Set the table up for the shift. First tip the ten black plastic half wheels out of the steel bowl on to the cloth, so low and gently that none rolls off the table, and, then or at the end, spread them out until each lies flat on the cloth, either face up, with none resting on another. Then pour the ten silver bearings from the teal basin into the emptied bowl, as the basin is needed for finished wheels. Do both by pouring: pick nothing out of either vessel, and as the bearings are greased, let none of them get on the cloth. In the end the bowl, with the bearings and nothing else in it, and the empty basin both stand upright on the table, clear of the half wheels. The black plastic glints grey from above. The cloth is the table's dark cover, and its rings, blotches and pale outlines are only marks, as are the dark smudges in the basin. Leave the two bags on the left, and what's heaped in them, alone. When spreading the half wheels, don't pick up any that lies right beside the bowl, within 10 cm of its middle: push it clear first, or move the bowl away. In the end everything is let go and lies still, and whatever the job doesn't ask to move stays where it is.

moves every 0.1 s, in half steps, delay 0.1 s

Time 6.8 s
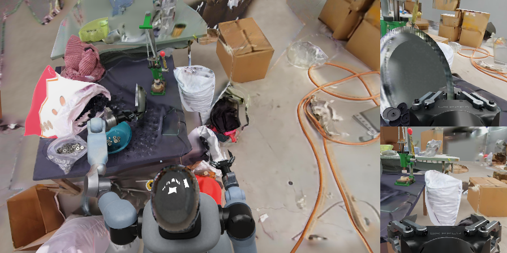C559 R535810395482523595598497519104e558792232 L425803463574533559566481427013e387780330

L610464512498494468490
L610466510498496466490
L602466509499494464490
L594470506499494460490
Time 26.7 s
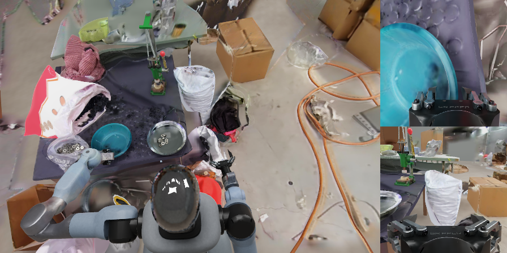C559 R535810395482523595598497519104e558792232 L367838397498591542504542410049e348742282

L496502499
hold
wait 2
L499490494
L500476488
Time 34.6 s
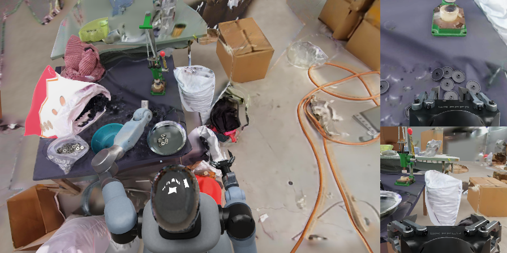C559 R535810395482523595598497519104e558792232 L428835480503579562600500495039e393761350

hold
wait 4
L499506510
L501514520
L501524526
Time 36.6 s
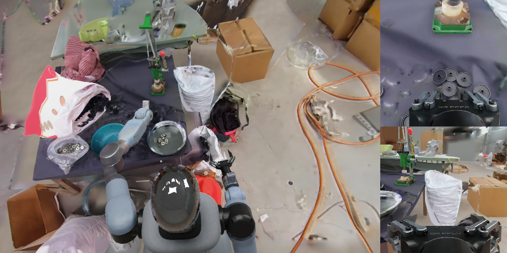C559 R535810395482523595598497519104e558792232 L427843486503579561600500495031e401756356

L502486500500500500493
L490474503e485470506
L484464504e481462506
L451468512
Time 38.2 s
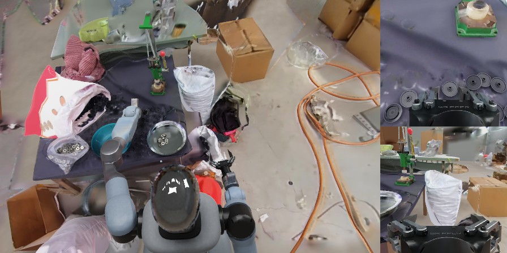C559 R535810395482523595598497519104e558792232 L410843489504579561600499495039e400751358

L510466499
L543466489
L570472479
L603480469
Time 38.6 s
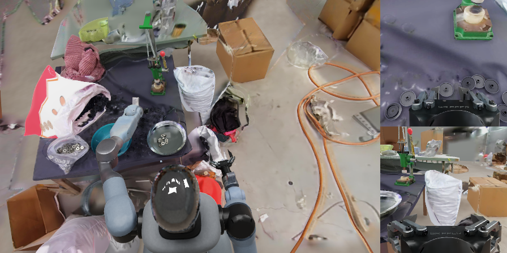C559 R535810395482523595598497519104e558792232 L418836486501579561600501496039e396748357

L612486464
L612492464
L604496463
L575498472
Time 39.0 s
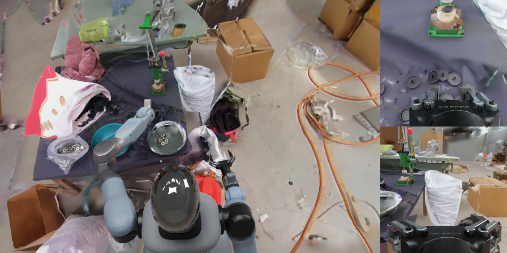C559 R535810395482523595598497519104e558792232 L438834479502579561600501495039e395748356

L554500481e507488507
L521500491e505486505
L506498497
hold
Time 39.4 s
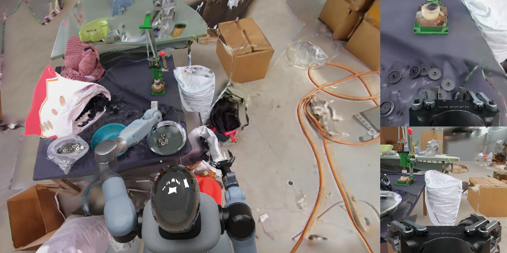C559 R535810395482523595598497519104e558792232 L443834477503579561600500495039e396748356

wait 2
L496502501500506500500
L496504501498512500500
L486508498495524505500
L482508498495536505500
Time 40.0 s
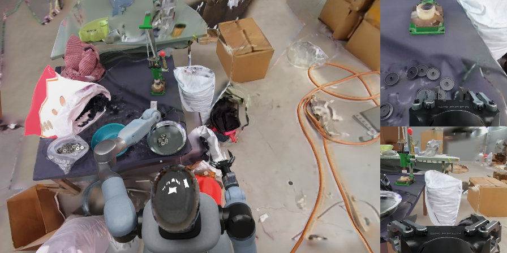C559 R535810395482523595598497519104e558792232 L444835477510580559599500483039e395746357

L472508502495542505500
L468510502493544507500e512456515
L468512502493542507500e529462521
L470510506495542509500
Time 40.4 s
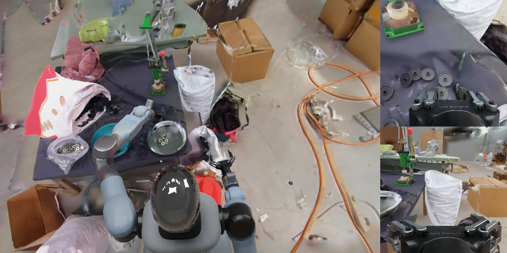C559 R535810395482523595598497519104e558792232 L442837476527583548587500451039e397741359

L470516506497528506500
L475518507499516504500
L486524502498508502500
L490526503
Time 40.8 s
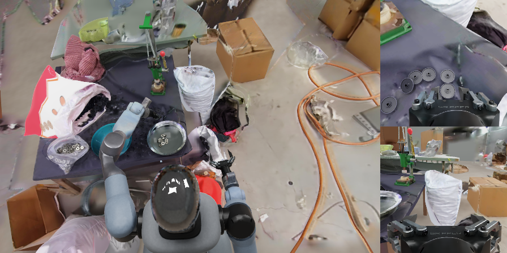C559 R535810395482523595598497519104e558792232 L438841476532585542578501438039e403741361

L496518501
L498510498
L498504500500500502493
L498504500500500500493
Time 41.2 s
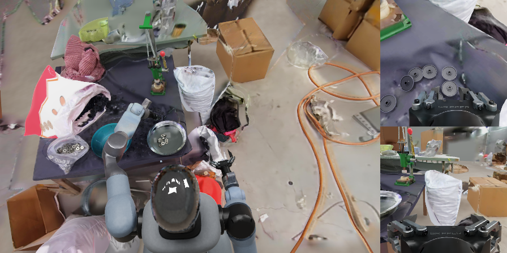C559 R535810395482523595598497519104e558792232 L438843476532585542578501438038e405742362

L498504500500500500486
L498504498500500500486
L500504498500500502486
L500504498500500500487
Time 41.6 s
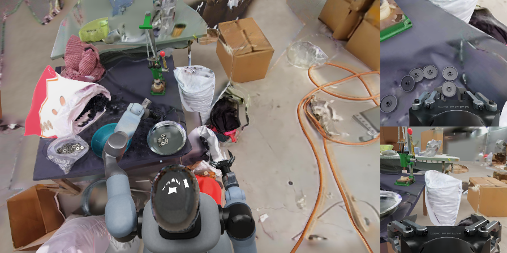C559 R535810395482523595598497519104e558792232 L438843477532585543578502438031e405742362

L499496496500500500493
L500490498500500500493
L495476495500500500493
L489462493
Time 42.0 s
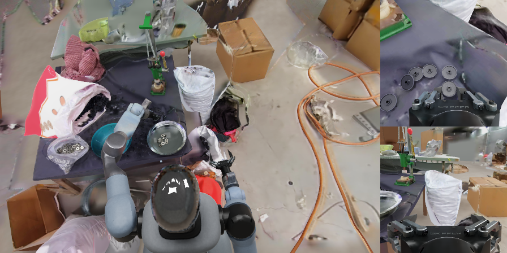C559 R535810395482523595598497519104e558792232 L437841475531585542578502438031e400739360

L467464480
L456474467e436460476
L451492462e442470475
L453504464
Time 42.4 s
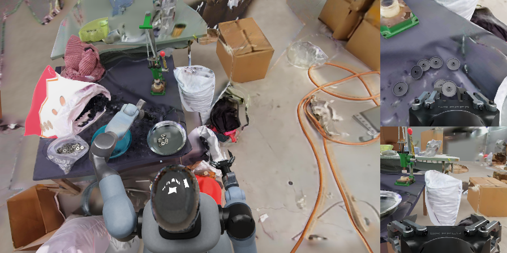C559 R535810395482523595598497519104e558792232 L428838470531585543578502438031e392735357

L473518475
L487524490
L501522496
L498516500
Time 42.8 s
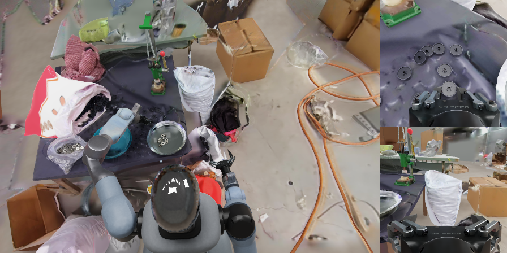C559 R535810395482523595598497519104e558792232 L424842466532585542578502438031e388735355

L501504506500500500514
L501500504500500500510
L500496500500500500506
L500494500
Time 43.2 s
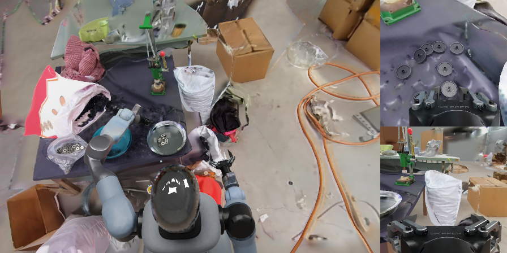C559 R535810395482523595598497519104e558792232 L424843466532585542578501438039e388735355

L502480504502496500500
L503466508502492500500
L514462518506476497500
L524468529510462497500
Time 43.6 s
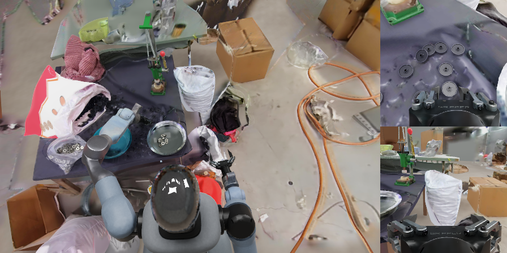C559 R535810395482523595598497519104e558792232 L423839468526584547584503446039e387735354

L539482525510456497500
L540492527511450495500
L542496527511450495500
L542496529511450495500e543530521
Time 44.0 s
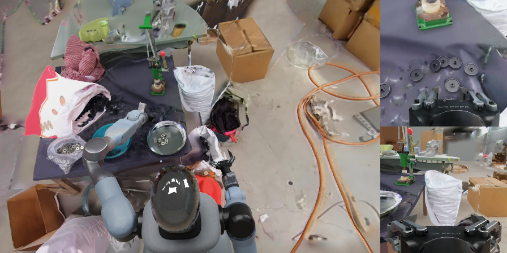C559 R535810395482523595598497519104e558792232 L428837476504579561599505487039e390740355

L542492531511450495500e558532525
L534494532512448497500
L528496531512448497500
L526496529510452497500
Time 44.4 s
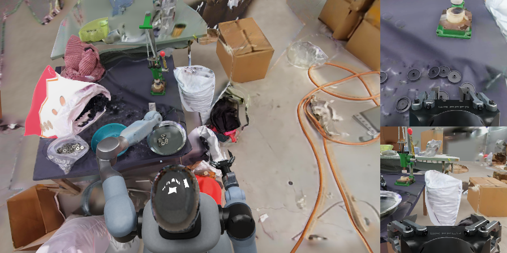C559 R535810395482523595598497519104e558792232 L434836481484574565598503520039e401746359

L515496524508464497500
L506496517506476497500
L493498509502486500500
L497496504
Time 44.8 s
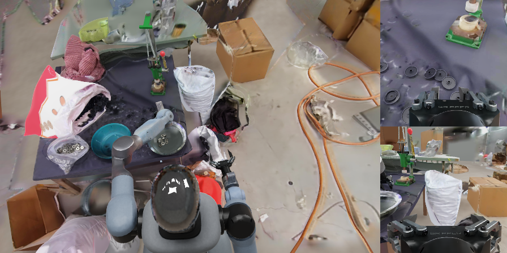C559 R535810395482523595598497519104e558792232 L437836484473572564593501538039e414750362

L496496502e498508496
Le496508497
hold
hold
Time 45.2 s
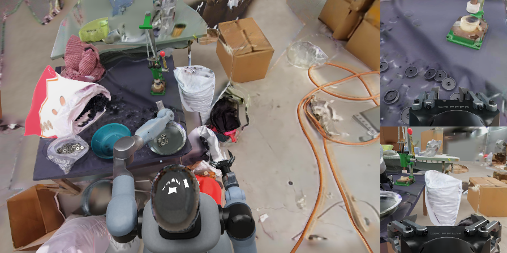C559 R535810395482523595598497519104e558792232 L437836484473572564592501538039e415751362

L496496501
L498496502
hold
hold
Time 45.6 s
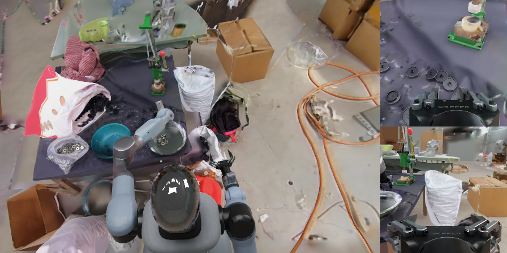C559 R535810395482523595598497519104e558792232 L436835484472572564592501539039e415751362

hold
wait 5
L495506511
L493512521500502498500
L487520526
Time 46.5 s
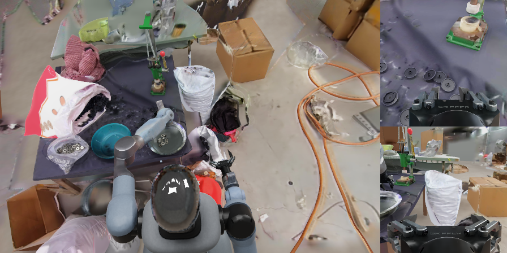C559 R535810395482523595598497519104e558792232 L437837487475572564593500537039e419752363

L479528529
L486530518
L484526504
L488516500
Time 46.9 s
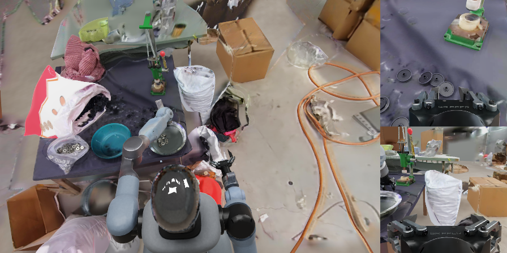C559 R535810395482523595598497519104e558792232 L435842490474572564593500538039e425754363

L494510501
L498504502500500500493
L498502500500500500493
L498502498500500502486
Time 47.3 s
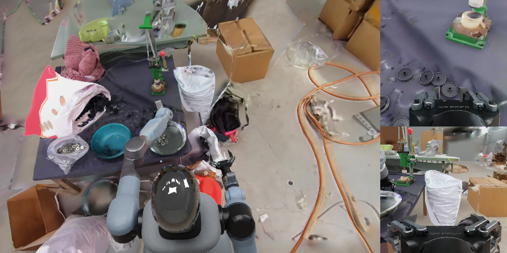C559 R535810395482523595598497519104e558792232 L435843491474572564593500538033e426755363

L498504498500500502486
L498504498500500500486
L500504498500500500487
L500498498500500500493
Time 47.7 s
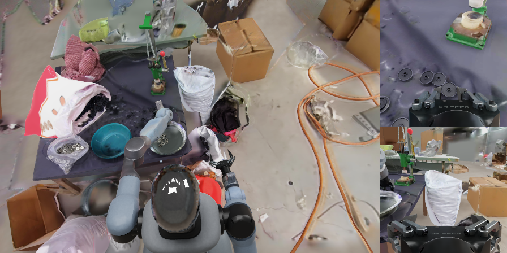C559 R535810395482523595598497519104e558792232 L435843491474572564593500538031e425755363

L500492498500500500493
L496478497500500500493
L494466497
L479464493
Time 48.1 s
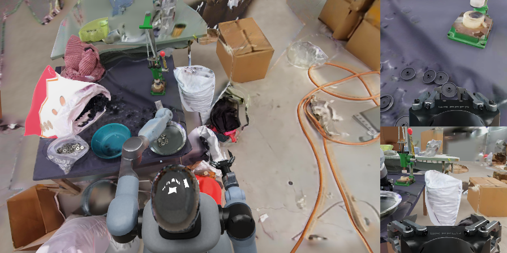C559 R535810395482523595598497519104e558792232 L432840489473572564592501538031e418754362

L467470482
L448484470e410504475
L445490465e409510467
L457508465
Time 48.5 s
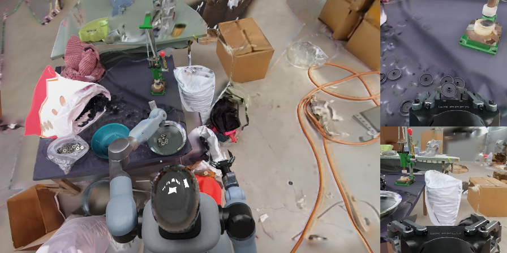C559 R535810395482523595598497519104e558792232 L422837483473572564592501538031e407753359

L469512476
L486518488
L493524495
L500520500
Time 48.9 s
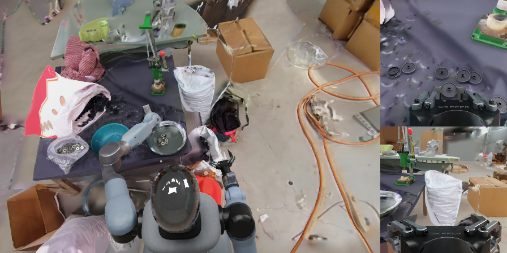C559 R535810395482523595598497519104e558792232 L417842480474572564593500538031e399755356

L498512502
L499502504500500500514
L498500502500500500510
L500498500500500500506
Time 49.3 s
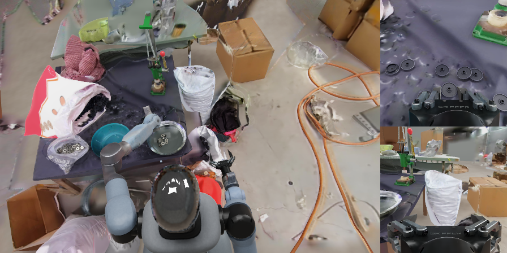C559 R535810395482523595598497519104e558792232 L417843480474572564593500538039e400755356

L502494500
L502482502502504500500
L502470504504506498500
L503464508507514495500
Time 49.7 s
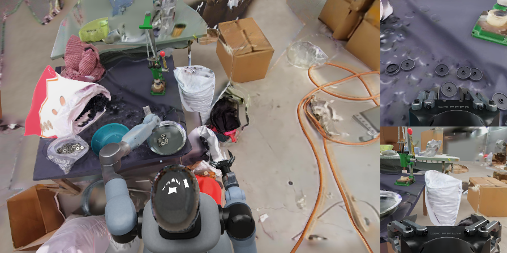C559 R535810395482523595598497519104e558792232 L417841480476572565593499536039e396755354

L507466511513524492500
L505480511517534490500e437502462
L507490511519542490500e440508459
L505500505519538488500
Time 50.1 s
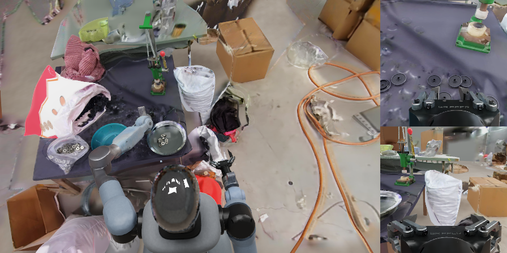C559 R535810395482523595598497519104e558792232 L420836483499565576599489511039e387754349

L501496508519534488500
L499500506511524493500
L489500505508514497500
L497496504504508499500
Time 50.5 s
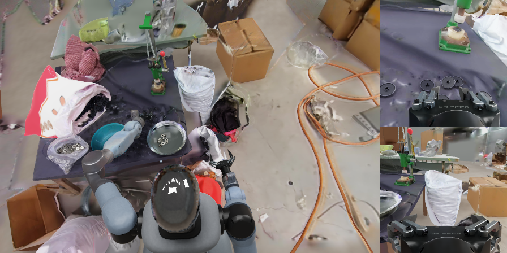C559 R535810395482523595598497519104e558792232 L421836484519556580598482489039e382755345

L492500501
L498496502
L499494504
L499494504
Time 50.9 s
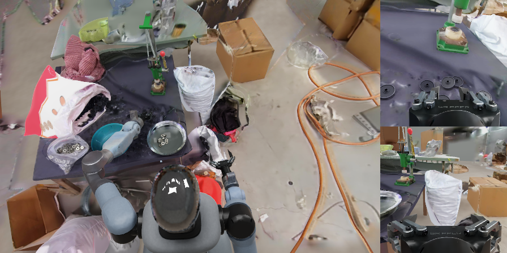C559 R535810395482523595598497519104e558792232 L421836484519557580598483489039e381755345

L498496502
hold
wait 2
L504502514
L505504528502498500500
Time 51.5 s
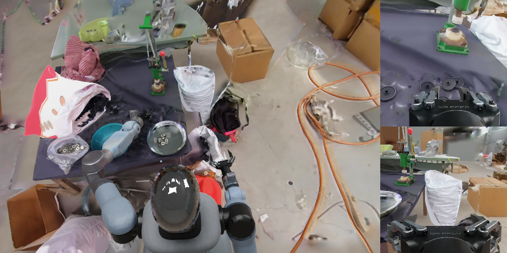C559 R535810395482523595598497519104e558792232 L421836485519556580598483489039e384755346

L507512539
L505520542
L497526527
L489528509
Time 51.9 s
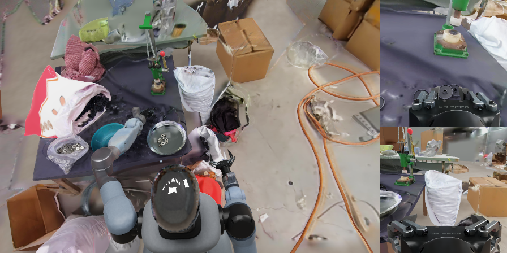C559 R535810395482523595598497519104e558792232 L424838492519555581598483489039e391757350

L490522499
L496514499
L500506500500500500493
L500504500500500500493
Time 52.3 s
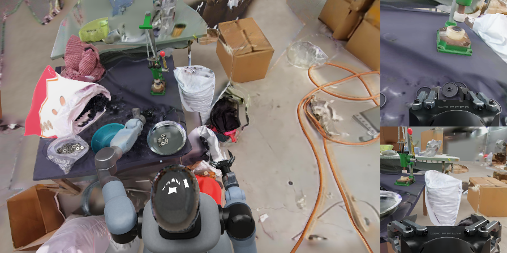C559 R535810395482523595598497519104e558792232 L422841492518556581598483490038e393759351

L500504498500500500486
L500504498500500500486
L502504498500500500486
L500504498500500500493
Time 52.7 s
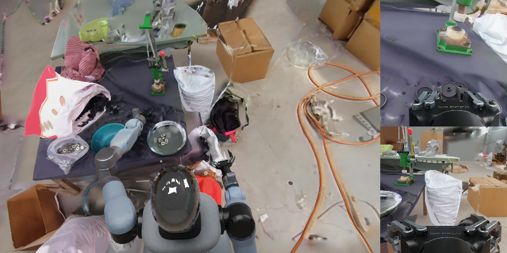C559 R535810395482523595598497519104e558792232 L422841492518555581598483490031e393759351

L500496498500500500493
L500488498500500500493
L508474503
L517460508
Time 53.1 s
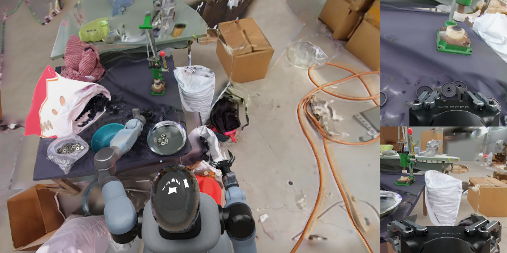C559 R535810395482523595598497519104e558792232 L422840492518556581598484490031e393758351

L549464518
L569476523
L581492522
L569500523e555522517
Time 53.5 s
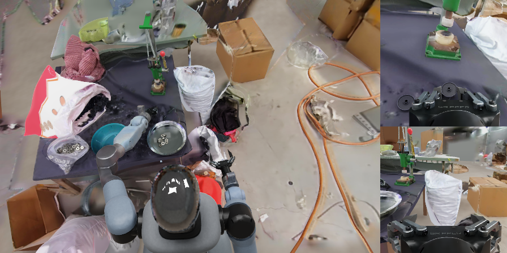C559 R535810395482523595598497519104e558792232 L435836495519556581598483489031e398758354

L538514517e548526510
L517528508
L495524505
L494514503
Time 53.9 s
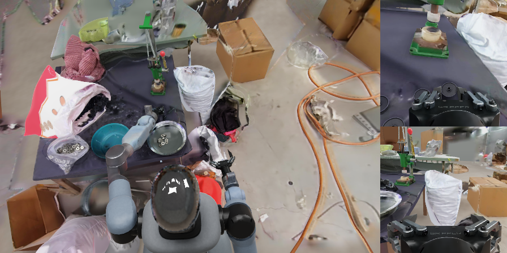C559 R535810395482523595598497519104e558792232 L441841497518556581598483489031e405761355

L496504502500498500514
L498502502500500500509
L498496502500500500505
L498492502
